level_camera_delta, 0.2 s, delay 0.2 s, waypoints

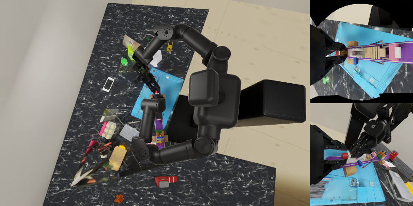R 12 1169 320, 55 50 -67, -70 71 -4, 36. L 19 1164 276, -2 92 39, -100 1 -6, 19. Camera 1259, 0 98 19, 100 0 0

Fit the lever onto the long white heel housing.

R500499500500500500501 L500500499501500500509
